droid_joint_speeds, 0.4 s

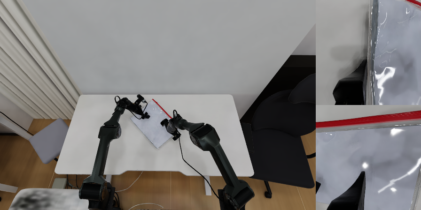R joints 34 147 -97 4 28 80, 417 -25 26, 21 14 -97, -73 -64 -25, 100. L joints -3 173 -148 -35 57 58, 561 157 25, 18 -50 -85, -73 -64 23, 100. Camera -83 10 1103, 55 4 -83, 3 -100 -3

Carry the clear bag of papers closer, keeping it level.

[0.01, -0.43, 0.26, 0.02, 0.06, 0.01, 0.00, -0.04, -0.57, 0.67, -0.04, -0.03, 0.02, 0.00]
